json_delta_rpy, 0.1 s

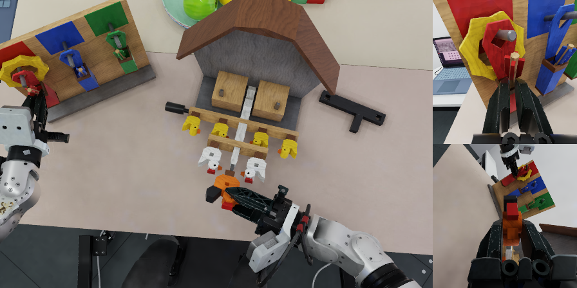R 217 -66 162, 37 92 -13, 52 -9 85, 18. L 366 272 161, 98 7 -18, 5 -99 -11, 6. Camera 141 -49 820, 24 2 -97, 7 -100 0

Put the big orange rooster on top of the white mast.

{"right": {"grip": 0.00}, "left": {"grip": 0.00}}
